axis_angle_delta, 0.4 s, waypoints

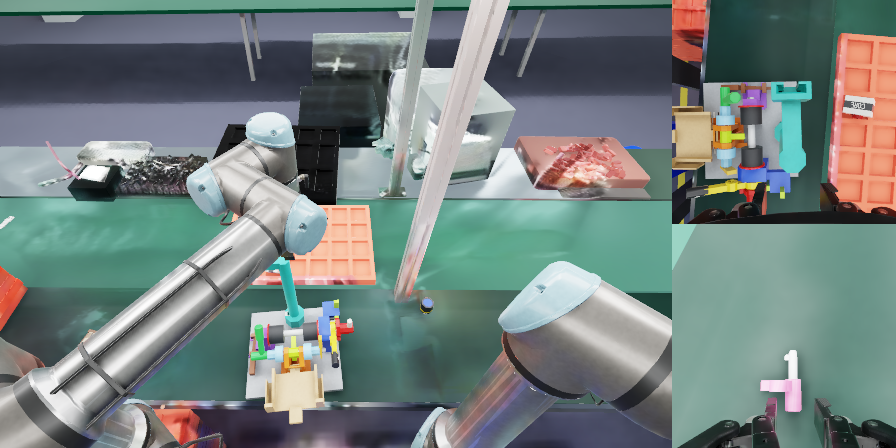R 422 -561 18, 9 -25 -96, -94 -34 0, 34. L 450 143 341, 1 -1 -100, 99 13 1, 48. Camera -59 10 974, 68 4 -73, 5 -100 0

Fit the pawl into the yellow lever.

right position: 0.2 -0.4 -1.2; rotation: -0.44 -0.76 0.49 0.2; gripper: 3.4
left position: 0.0 0.0 0.0; rotation: 0.05 -0.66 -0.75 0.2; gripper: 4.7
